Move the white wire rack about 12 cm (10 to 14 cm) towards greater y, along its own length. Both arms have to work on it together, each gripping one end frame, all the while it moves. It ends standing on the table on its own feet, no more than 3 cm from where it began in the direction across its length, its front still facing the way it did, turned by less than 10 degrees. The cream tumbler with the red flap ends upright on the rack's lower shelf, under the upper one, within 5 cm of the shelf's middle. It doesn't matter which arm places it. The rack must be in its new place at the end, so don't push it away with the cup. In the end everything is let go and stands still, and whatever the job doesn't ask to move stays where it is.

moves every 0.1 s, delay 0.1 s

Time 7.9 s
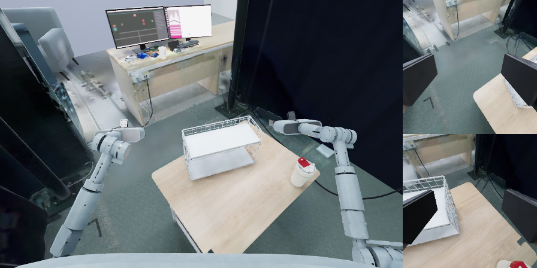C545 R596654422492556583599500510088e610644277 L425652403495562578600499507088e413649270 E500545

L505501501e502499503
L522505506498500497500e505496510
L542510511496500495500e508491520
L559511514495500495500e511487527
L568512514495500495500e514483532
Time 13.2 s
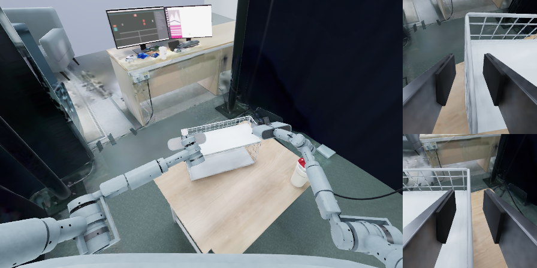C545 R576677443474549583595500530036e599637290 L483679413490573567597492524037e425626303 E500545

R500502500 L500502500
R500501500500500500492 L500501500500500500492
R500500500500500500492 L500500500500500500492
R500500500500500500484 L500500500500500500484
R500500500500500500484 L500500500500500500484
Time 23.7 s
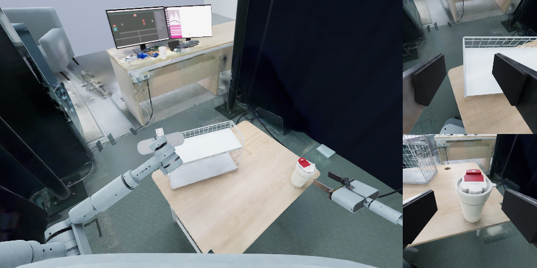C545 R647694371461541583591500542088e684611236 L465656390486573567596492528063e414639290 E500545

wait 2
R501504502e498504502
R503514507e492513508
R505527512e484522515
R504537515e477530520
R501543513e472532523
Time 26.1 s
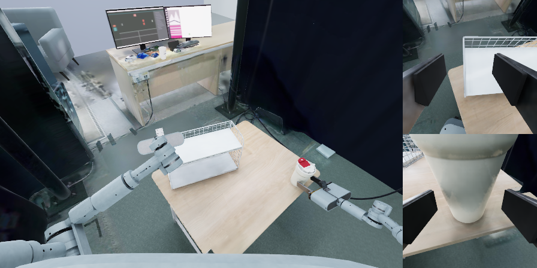C545 R643724387462540583591500542088e660633258 L465656390486573567596492528063e414639290 E500545

R496500509
R495502512
R495501510
R495500508
R495500509
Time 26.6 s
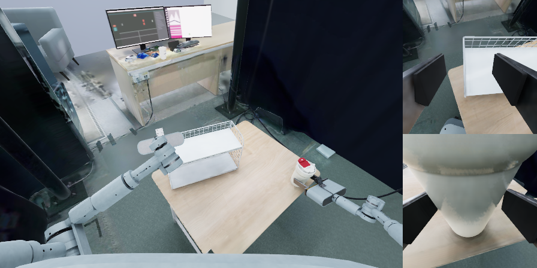C545 R641724392462540583591500542088e657633263 L465656390486573567596492528063e414639290 E500545

R496499508
R498499505
R499500502500500501493
R499500500500500501493
R500500500500500500486
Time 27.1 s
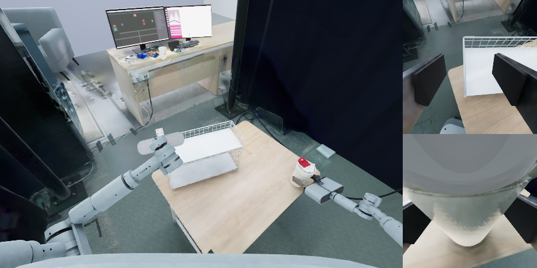C545 R640724394462540583591500542082e655634265 L465656390486573567596492528063e414639290 E500545

R500500500500500500486
R500500500500500500486
R500500501500500500493
R500500500500500500493
R499489500500500500493
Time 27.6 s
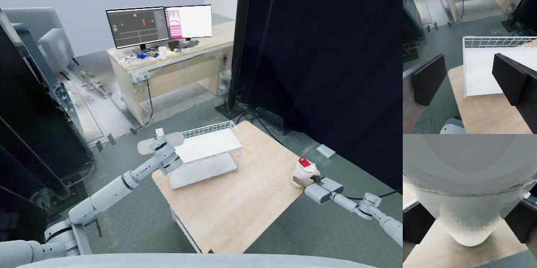C545 R640724394462540583591500542076e657632264 L465656390486573567596492528063e414639290 E500545

R498480500
R488470498
R478464498
R471467496
R466471495e516488488
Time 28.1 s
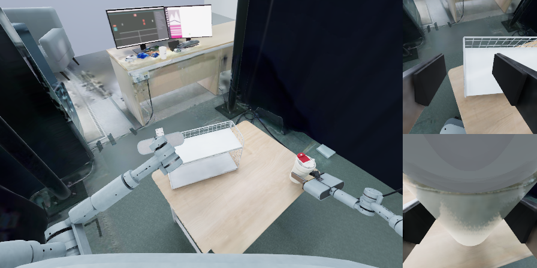C545 R631711393462541583591500541076e667627258 L465656390486573567596492528063e414639290 E500545

R479484497e507495494
R495496499
hold
hold
hold
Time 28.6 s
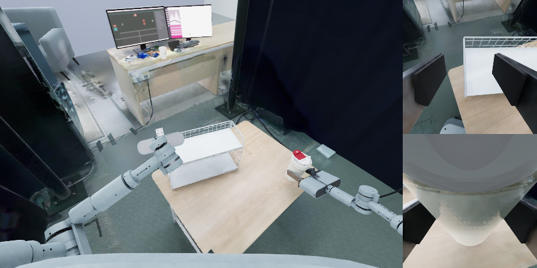C545 R626707392462541583591500542076e668626256 L465656390486573567596492528063e414639290 E500545

hold
R492501501e496504501
R469506505502499500490e486513505
R440511507504498500490e472523509
R414516506503499501490e458532510
R396517501503499501490e446536509
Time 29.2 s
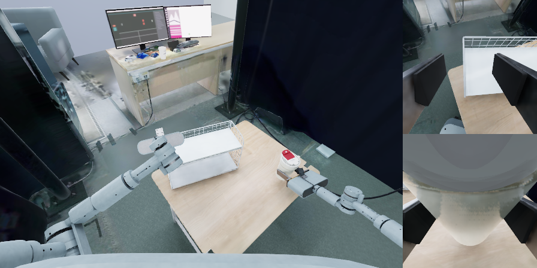C545 R605711395462538584591498542075e657634258 L465656390486573567596492528063e414639290 E500545

R383516495e437537506
R379515488499499502490e432534503
R381510481498498501490e432528499
R390506477497497501490e434522494
R406503476496498502490e441516492
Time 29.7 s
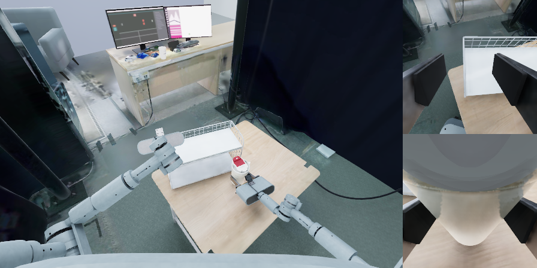C545 R543718388459539583589497545075e626649259 L465656390486573567596492528063e414639290 E500545

R429500479496499502490e455510493
R457498486e474505496
R483498495e490502498
R497500499
hold
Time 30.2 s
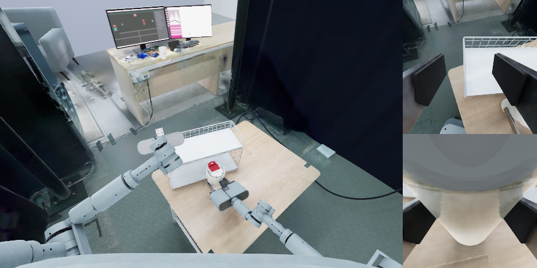C545 R523718382458541581589500546075e610653258 L465656390486573567596492528063e414639290 E500545

hold
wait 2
R497499506
R494500511
R494499513
R493498512
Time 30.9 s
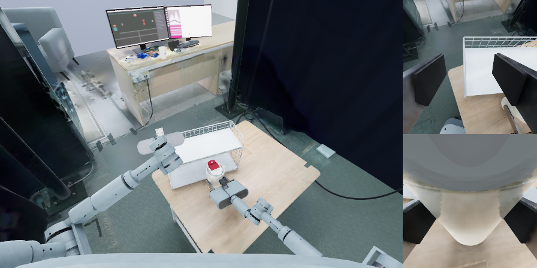C545 R522719385458541581589500546075e608652260 L465656390486573567596492528063e414639290 E500545

R493499513
R493499513
R495498509
R495499509
R493500512500499500490
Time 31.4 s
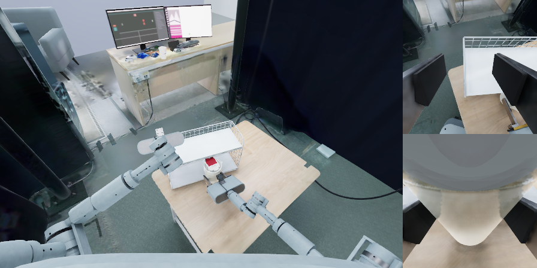C545 R519719392458541581589500546075e604650267 L465656390486573567596492528063e414639290 E500545

R492498513
R493498513
R494499513
R494499513
R495499509
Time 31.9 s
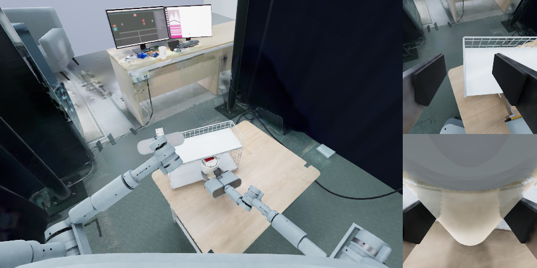C545 R516718398458541581588499547075e600648273 L465656390486573567596492528063e414639290 E500545

R494498509
R494499511
R494499511
R494499510
R494499509
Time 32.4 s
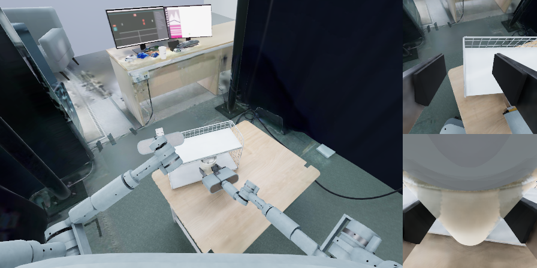C545 R513718403458541581588500547075e595646278 L465656390486573567596492528063e414639290 E500545

R495499509
R496499508
R496499507
R496499506
R497499504
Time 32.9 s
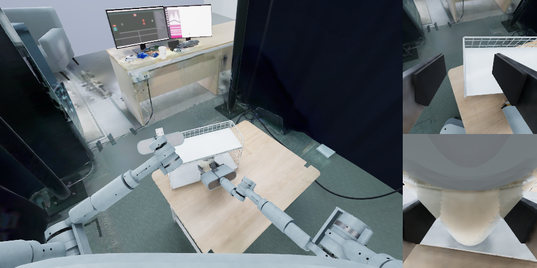C545 R511718407458541581588500547075e591644281 L465656390486573567596492528063e414639290 E500545

R498500504
R498501504
R497500504
R497501504
R498501504
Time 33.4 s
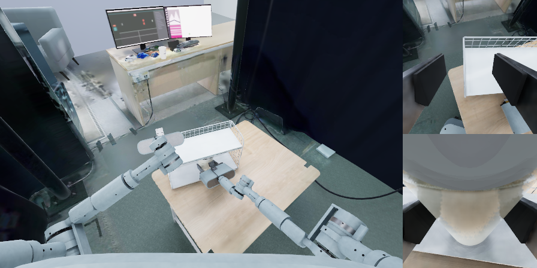C545 R510719409458541581588500547075e588642283 L465656390486573567596492528063e414639290 E500545

R498501504
R498502502
R499504501
R499504501
R499504500
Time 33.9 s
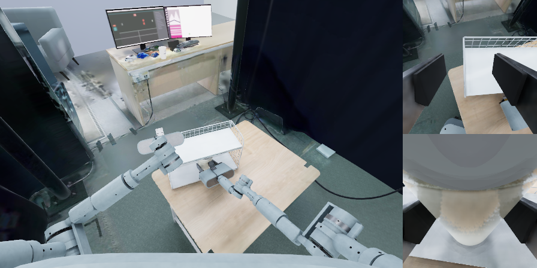C545 R510720410458541581589500546075e584641284 L465656390486573567596492528063e414639290 E500545

R499504500
R500503500
hold
hold
hold
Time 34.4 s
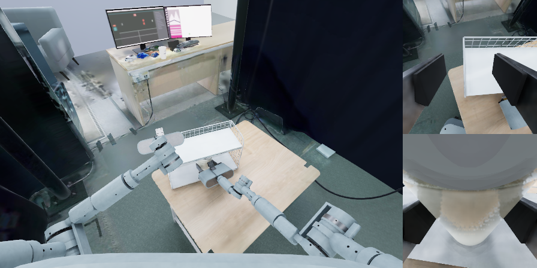C545 R509721411457541581588500547075e582640285 L465656390486573567596492528063e414639290 E500545

hold
R500500500500500499514
R500501500500500499513
hold
hold
hold
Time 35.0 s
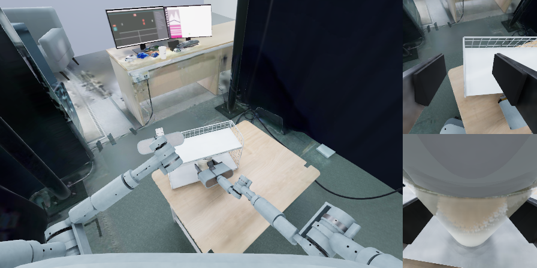C545 R509720411457540581588500547088e586641283 L465656390486573567596492528063e414639290 E500545

hold
R504494491
R509487483
R516482472
R519477465
R520476462
R521476463
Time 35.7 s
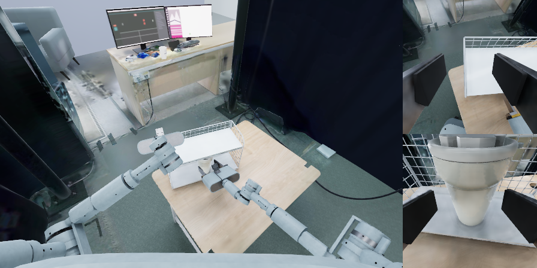C545 R516709396457540581588500547088e605647274 L465656390486573567596492528063e414639290 E500545

R513487479
R504498495
hold
hold
hold
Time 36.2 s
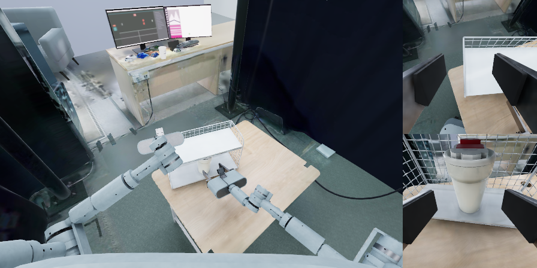C545 R520706390457541581588500547088e614649269 L465656390486573567596492528063e414639290 E500545

hold
hold
hold
hold
hold
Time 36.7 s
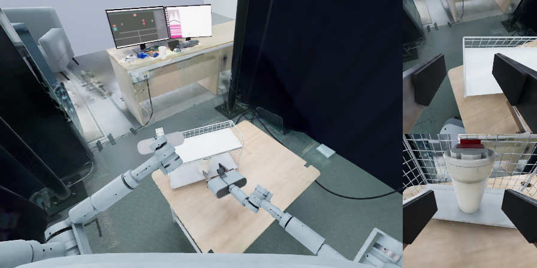C545 R520706390457541581588500547088e614649269 L465656390486573567596492528063e414639290 E500545

hold
hold
hold
hold
hold
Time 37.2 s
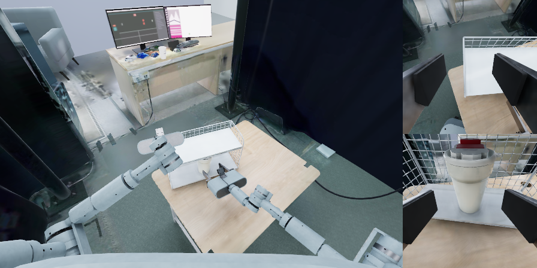C545 R520706390457541581588500547088e614649269 L465656390486573567596492528063e414639290 E500545

done
